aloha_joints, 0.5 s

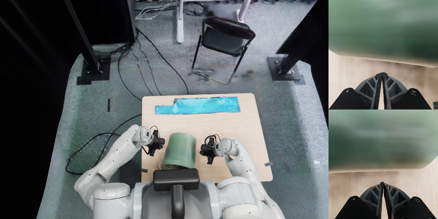R joints -112 -52 86 -112 -26 21 69, 249 -196 103, 8 42 -90, 98 -19 0, 0. L joints 75 -56 -45 -99 25 25 -71, 291 47 101, -9 -43 -90, -98 20 0, 0. Camera 21 32 1316, 39 -1 -92, -3 -100 0
[1.302, -0.972, -0.784, -1.726, 0.441, 0.437, -1.236, 0.00, -1.955, -0.908, 1.505, -1.959, -0.449, 0.359, 1.204, 0.00]

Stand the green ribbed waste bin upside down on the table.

[1.298, -0.972, -0.784, -1.726, 0.441, 0.437, -1.236, 0.00, -1.958, -0.911, 1.505, -1.963, -0.449, 0.360, 1.206, 0.00]
